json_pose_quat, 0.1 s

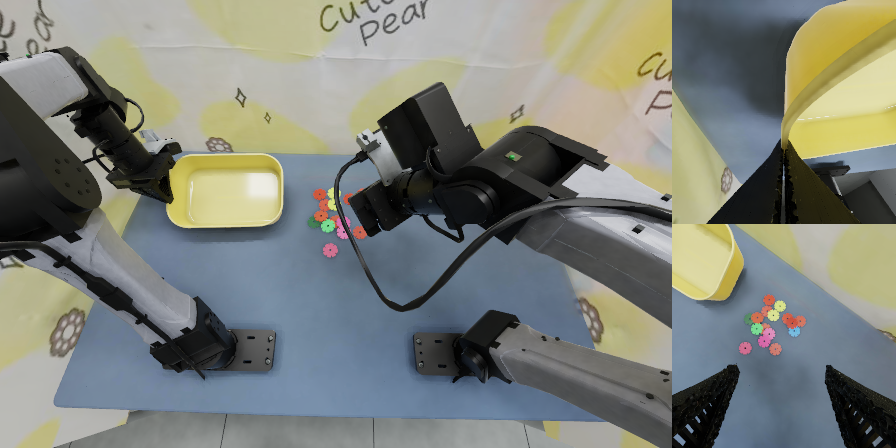R 238 -58 176, 47 27 -84, 57 -82 6, 91. L 285 376 92, -19 -11 -97, 2 -99 11, 3. Camera -9 7 561, 45 2 -89, 2 -100 -1
{"right": {"position": [0.238, -0.058, 0.176], "rotation": [0.058, -0.914, -0.293, -0.276], "gripper": 0.091}, "left": {"position": [0.285, 0.376, 0.092], "rotation": [0.057, 0.994, 0.004, -0.097], "gripper": 0.003}}

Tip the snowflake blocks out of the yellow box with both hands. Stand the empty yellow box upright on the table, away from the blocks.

{"right": {"position": [0.229, -0.054, 0.153], "rotation": [0.068, -0.926, -0.315, -0.198], "gripper": 0.094}, "left": {"position": [0.255, 0.414, 0.067], "rotation": [0.056, 0.969, -0.012, -0.242], "gripper": 0.000}}
